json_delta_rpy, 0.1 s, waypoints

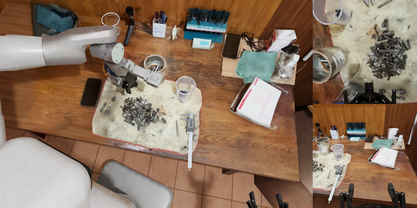R 252 -440 250, 90 35 -27, 36 -93 -2, 70. L 469 102 171, 17 -18 -97, -99 -2 -17, 0. Camera 118 -151 949, 36 16 -92, 41 -91 0

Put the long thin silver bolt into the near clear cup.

{"left": {"position": {"x": -53.4, "y": 81.4, "z": 9.0}, "rotation": {"roll": -3.4, "pitch": 7.5, "yaw": 12.6}}}
